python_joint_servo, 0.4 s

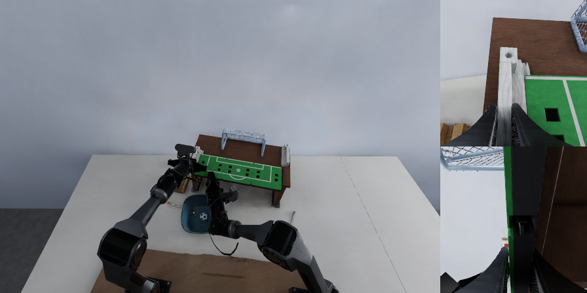R joints 60 123 -74 57 -63 54, 411 97 222, 98 21 0, 0 0 -100, 14. L joints -8 92 -69 19 18 -22, 472 188 245, 81 -10 -58, -14 -99 -1, 12. Camera -93 33 987, 66 4 -75, 7 -100 1
right.servo_j([1.053, 2.153, -1.284, 1.001, -1.103, 0.938])
right.gripper.move(0.014)
left.servo_j([-0.135, 1.605, -1.211, 0.333, 0.315, -0.386])
left.gripper.move(0.012)

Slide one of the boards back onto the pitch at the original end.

right.gripper.move(0.000)
left.servo_j([-0.136, 1.559, -1.157, 0.340, 0.303, -0.396])
left.gripper.move(0.007)
